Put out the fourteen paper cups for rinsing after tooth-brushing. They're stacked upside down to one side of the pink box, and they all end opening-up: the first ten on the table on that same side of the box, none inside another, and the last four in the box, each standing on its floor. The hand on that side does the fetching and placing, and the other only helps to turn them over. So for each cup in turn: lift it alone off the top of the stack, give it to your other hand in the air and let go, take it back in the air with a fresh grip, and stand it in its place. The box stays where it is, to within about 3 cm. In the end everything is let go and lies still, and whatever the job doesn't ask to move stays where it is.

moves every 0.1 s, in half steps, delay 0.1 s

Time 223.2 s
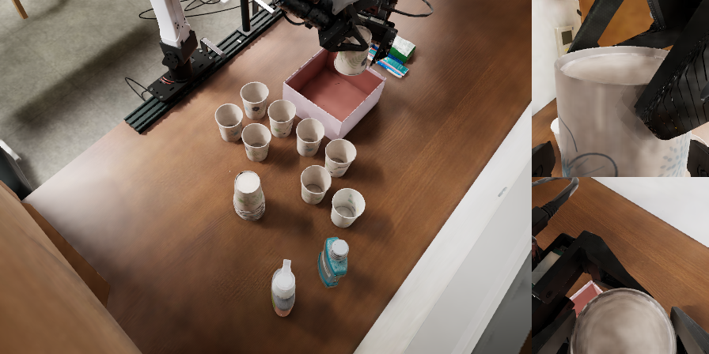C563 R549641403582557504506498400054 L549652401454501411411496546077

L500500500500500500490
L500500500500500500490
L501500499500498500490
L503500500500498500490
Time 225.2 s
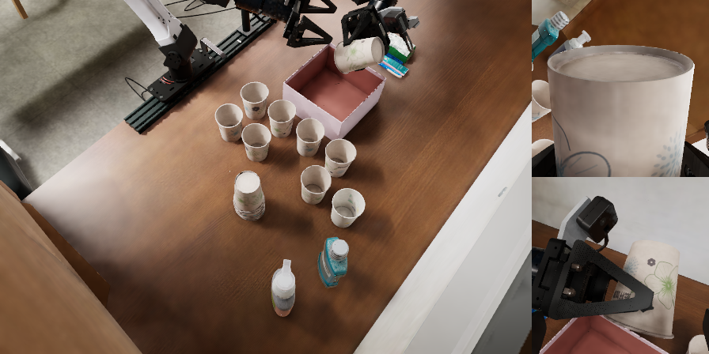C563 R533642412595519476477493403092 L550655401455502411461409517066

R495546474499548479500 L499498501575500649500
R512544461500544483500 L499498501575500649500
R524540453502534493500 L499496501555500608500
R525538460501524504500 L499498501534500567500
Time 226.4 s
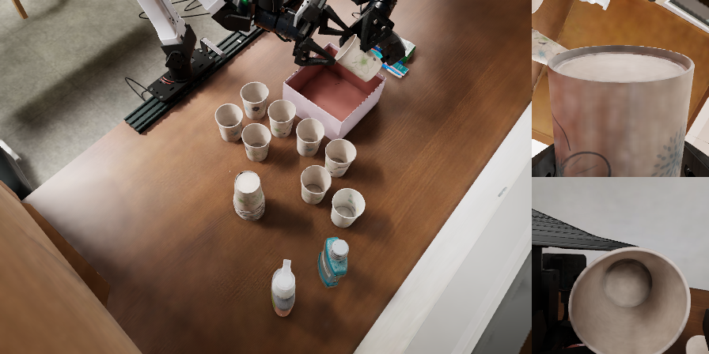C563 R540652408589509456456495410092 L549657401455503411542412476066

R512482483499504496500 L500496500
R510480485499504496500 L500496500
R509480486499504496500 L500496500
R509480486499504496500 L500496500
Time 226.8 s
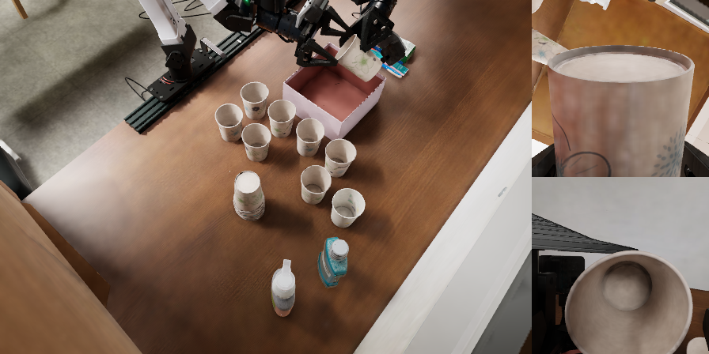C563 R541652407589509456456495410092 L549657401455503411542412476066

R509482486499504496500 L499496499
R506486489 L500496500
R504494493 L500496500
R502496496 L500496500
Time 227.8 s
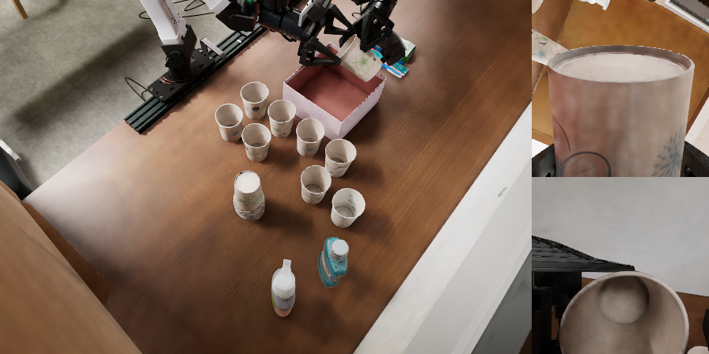C563 R542650406589507455455496411091 L549657401455503411542412476066

R500500500500500500490
R499502499500500500490
R500502500500500500490
R500502500500500500490
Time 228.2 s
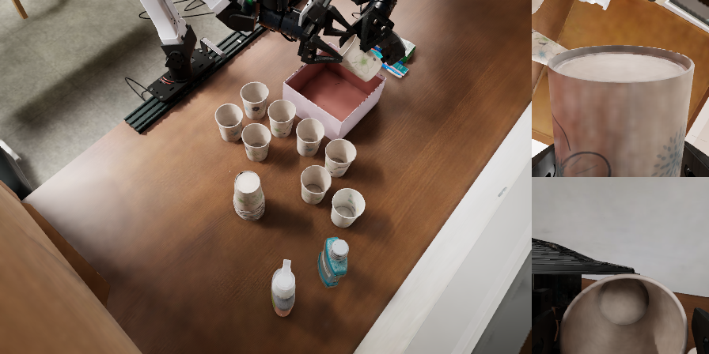C563 R542650406589507454455496411076 L549657401455503411542412476066

R499502501500500500490
R500502500500500500490
R500502500500500500490
R500502500500500500495
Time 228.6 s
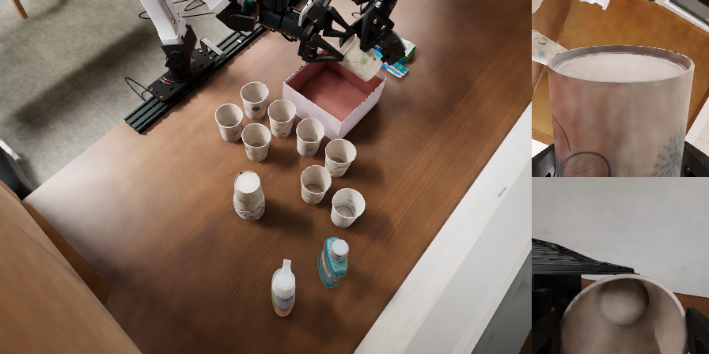C563 R542650406589507455455496411071 L549656401455503411542412476066

R500504500500500500495
R500504500500500500495
R499504501500500500505
R499504501
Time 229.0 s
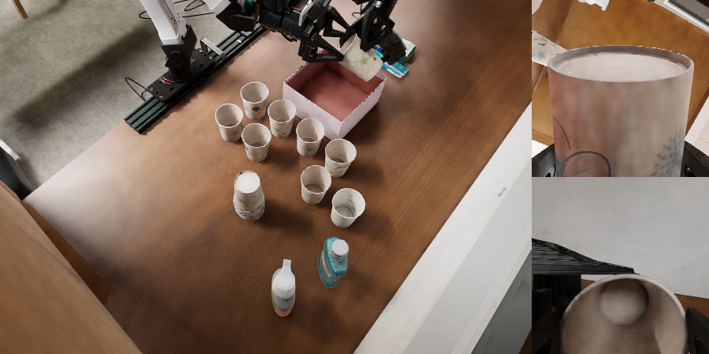C563 R543650406589506455455496411071 L549656401455502411541412477066

R499504501
R497504500 L499500499500502500526
R497504500 L499500499500500500526
R484506474 L499500499500500500515
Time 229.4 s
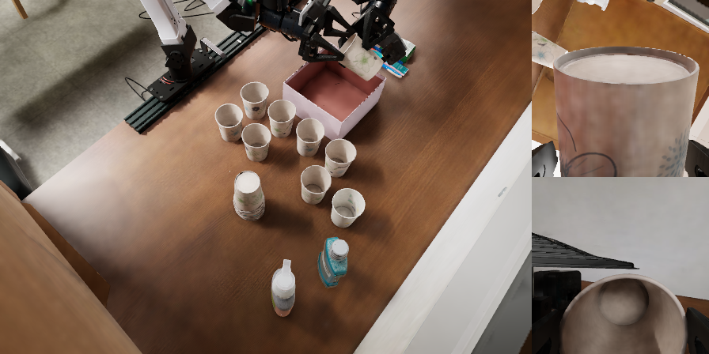C563 R543649406589505455455496411071 L549656401455502411541412477091

R472508447
R470506451
R469500458500492500500
R464498457500490500500
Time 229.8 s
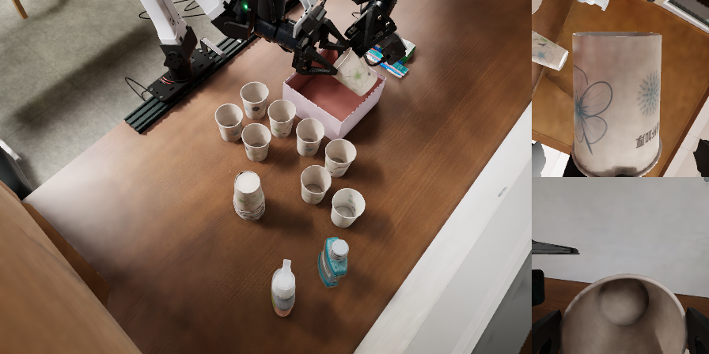C563 R539650396587506450451496413071 L549656401455502411541412477091

R468500467499490501500
R457508480508498509500
R444516487517504515500
R445506486515508507500
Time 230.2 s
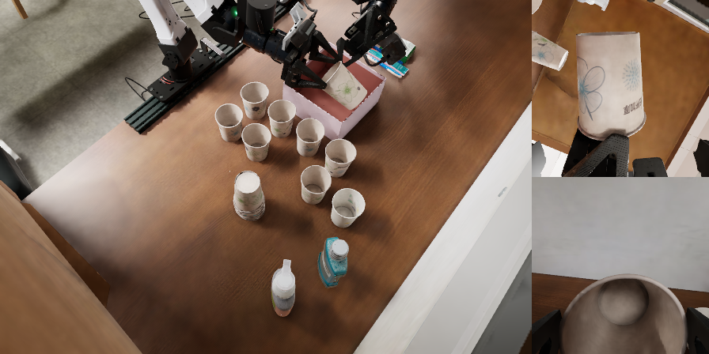C563 R532652388585512449449497414071 L549656401455502411541412477091

R440502483518514505500 L501500499484500466500
R433518481524516511500 L500500500465500431500
R440514483520516509500 L500496500460500423500
R437504480518518505500 L501496499451500408500
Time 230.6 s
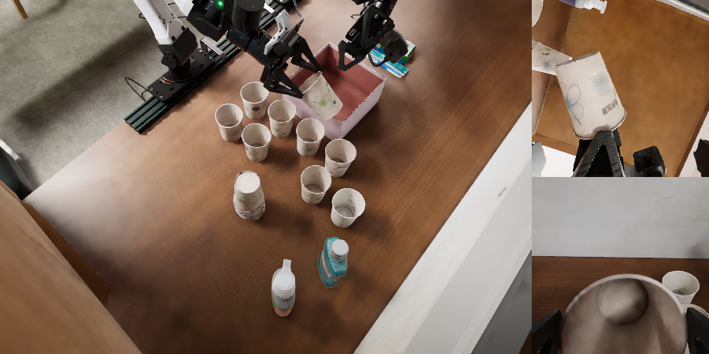C563 R520655384578526443441503420071 L549656401455503411522404486091

R431510477521520508500 L501496499446500397500
R440504477517518506500 L501496499452500405500
R441494476517518503500 L501496499447500398500
R437492474518520505500 L500496500443500391500
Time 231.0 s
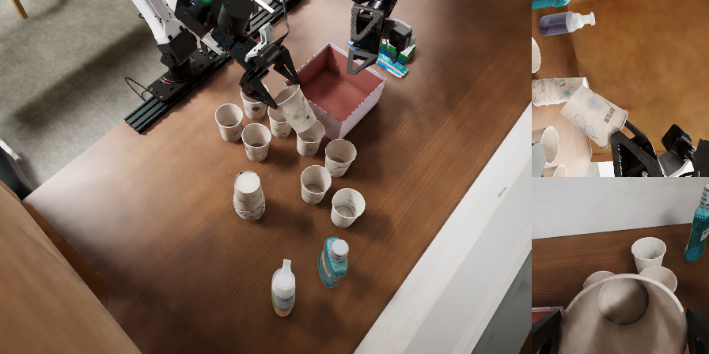C563 R508661381568540438431506428071 L550656401455503411477403508091

R447482476514516503500 L500496500450502404500
R448476477513516502500 L500496500447500398500
R441482476517516503500 L501496499443500391500
R450484479514514503500 L501496499449500402500
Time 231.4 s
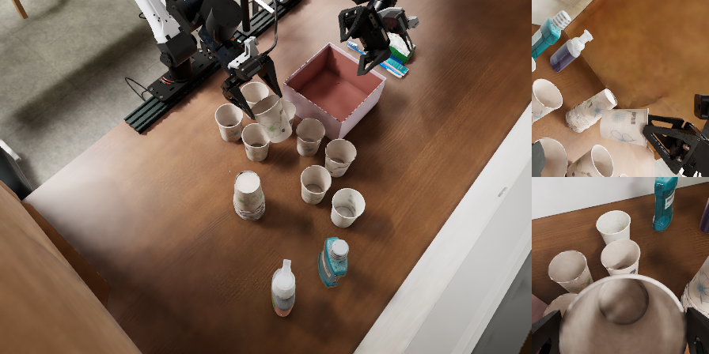C563 R496664376555553436421508439071 L550654401456502410436430530091

R448482477514514503500 L501496499447500398500
R443488477515516505500 L500496500445500392500
R451488478513514505500 L501496499450500404500
R451492478514514506500 L501496499465500434500
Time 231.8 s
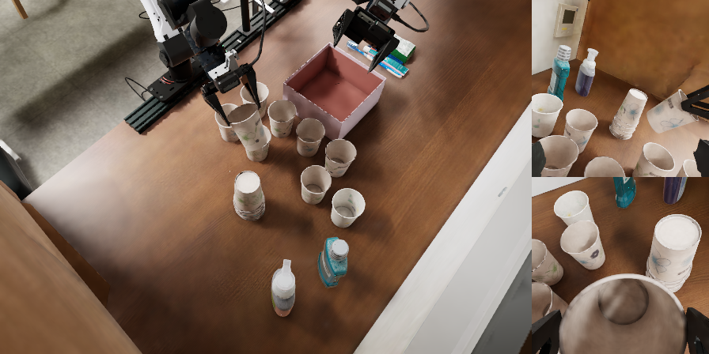C563 R487665373545562436415510449071 L549654401455502411414470542091

R444498476517514509500 L500496500480502461500
R451494478515512507500 L500496500488500478500
R450496476514510509500 L500496500492500488500
R444496473515512510500 L501496499494500494500
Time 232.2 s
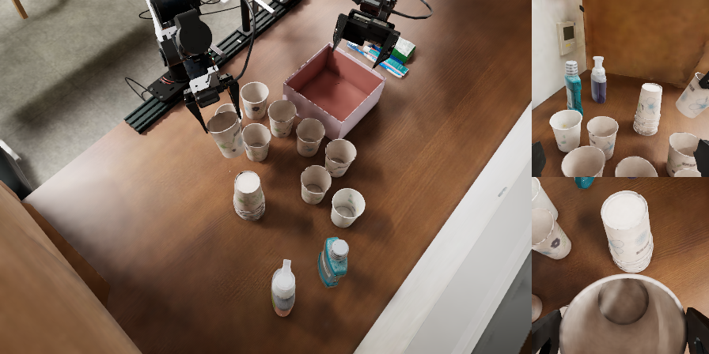C563 R476668369533572439408510461071 L549653401455502411411493544091

R450496476514510509500
R448498475515510510500
R441500473517512512500
R448498475512510510500
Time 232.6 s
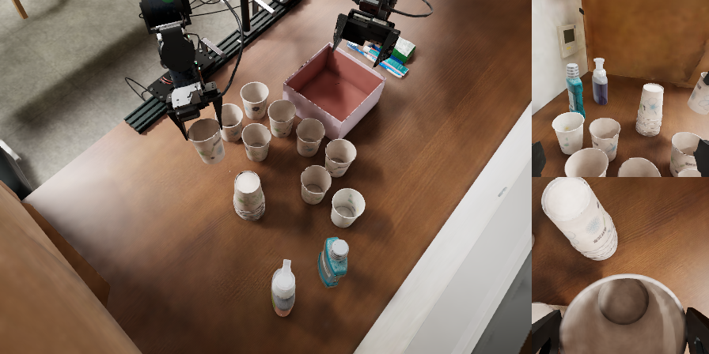C563 R466670365522581445404507472071 L549653401455501411411495545091

R445498475514512512500
R437500471517514515500
R443500472514512515500
R444514473515514516500
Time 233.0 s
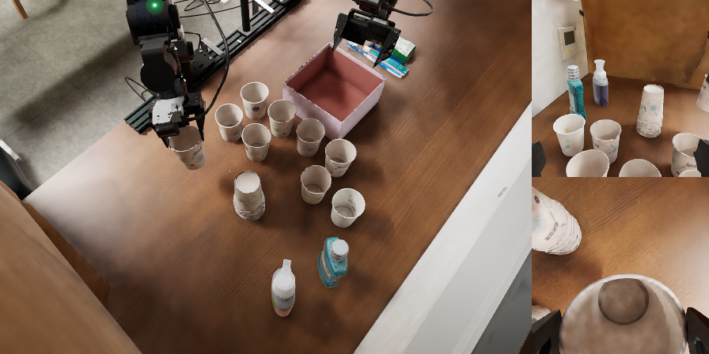C563 R455673361510589455401504484071 L549652401455501411411496545091

R441526476517516517500
R455518482512512513500
R469534488505506509500
R482538490
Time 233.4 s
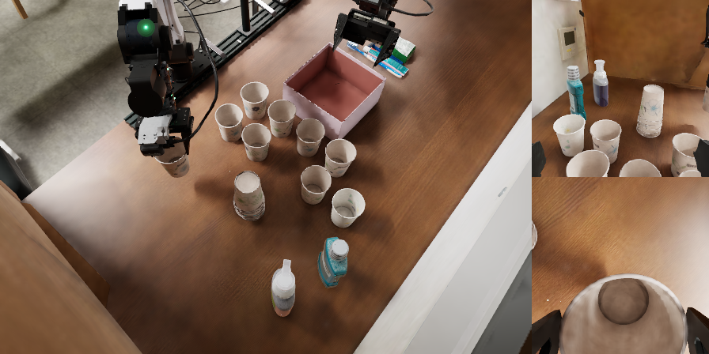C563 R448678358502592461400498492071 L549652401455501411411496545092

R483554497
R488554514508496503500
R494546514508496503500
R497538508504496502500
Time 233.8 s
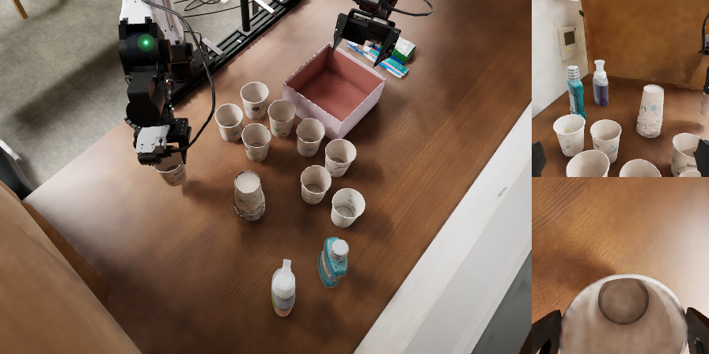C563 R446684356501591460400498493071 L549652401455501411411496545092

R498542510504496502500
R498540513507496502500
R500534511507496502500
R498528510
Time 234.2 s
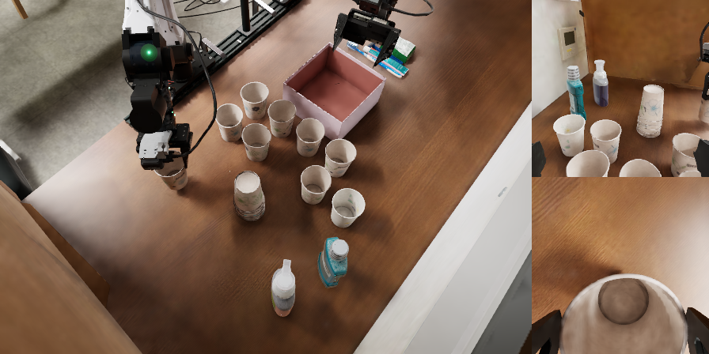C563 R446690356501592460400497493071 L549652401455501411411496545092

R498528510
R498528510
R498528510
R500522511
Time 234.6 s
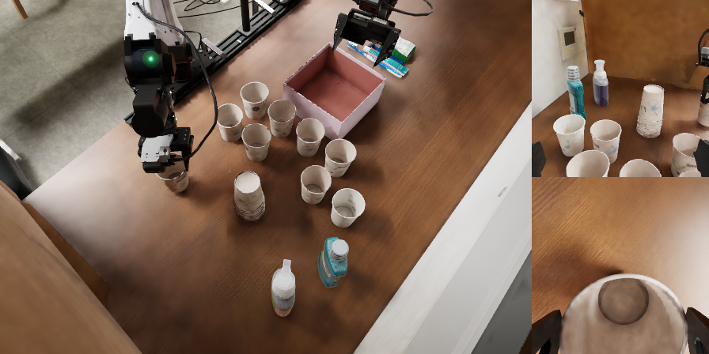C563 R446692356501592460400497492071 L549652401455501411411496545092

R500516511
R498512510
R498510510
R498510510
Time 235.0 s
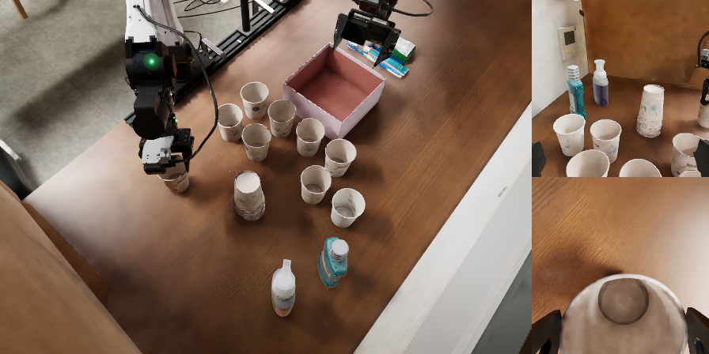C563 R446694357501592460400497492071 L549652401455501411411496545092

R498508507
R500506506
R501504504
hold
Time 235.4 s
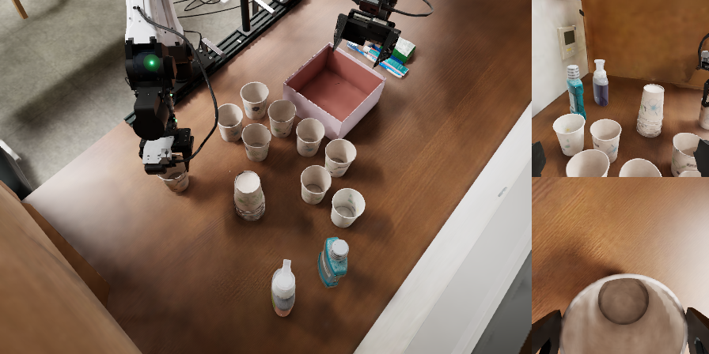C563 R446695357500592461400497491071 L549652401455501411411496545092

hold
hold
R500500500500500500515
R500500500500500500515
R500472494489500500510
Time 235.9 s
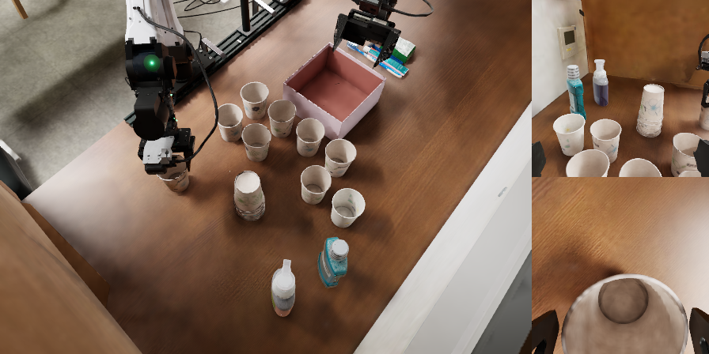C563 R446695357500592462400497491085 L549652401455501411411496545092

R502444490479502498500
R502416487468500498500
R500400486462500498500
R514408489472496496500
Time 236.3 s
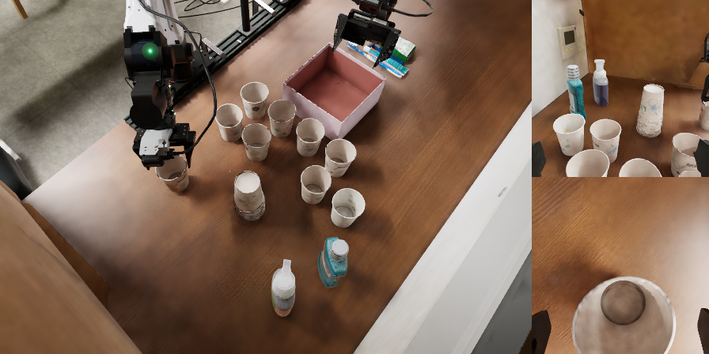C563 R446685356501587451400496492086 L549652401455501411411496545092

R526422492480492497500
R550444489480480494500
R571450479469470491500
R587458478466464488500
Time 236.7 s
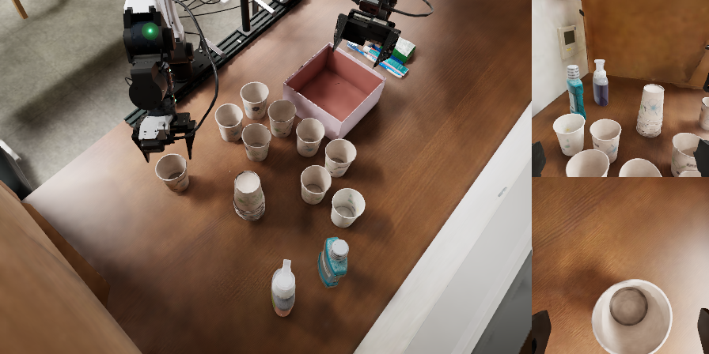C563 R451678355506581442401497485086 L549652401455501411411496545092

R592478495472460488500
R595486501478460488500
R593480502478458488500
R589472501476460489500
